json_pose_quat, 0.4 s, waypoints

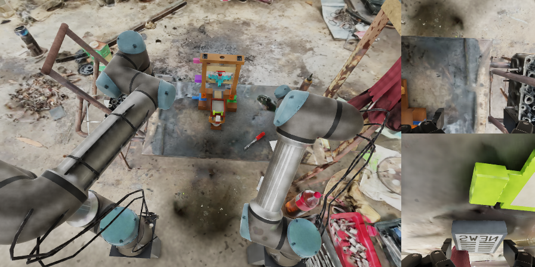R 568 -537 20, -24 -72 -65, 95 -31 0, 72. L 488 270 303, 20 0 -98, -3 100 -1, 82. Camera -135 47 1015, 54 1 -84, 6 -100 2
{"right": {"position": [0.568, -0.537, 0.020], "rotation": [0.242, 0.736, 0.533, -0.339], "gripper": 0.072}, "left": {"position": [0.488, 0.270, 0.303], "rotation": [0.102, -0.015, 0.995, -0.002], "gripper": 0.082}}

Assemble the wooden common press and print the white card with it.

{"right": {"position": [0.568, -0.537, 0.019], "rotation": [0.244, 0.737, 0.532, -0.338], "gripper": 0.019}, "left": {"rotation": [0.101, -0.015, 0.995, -0.002]}}
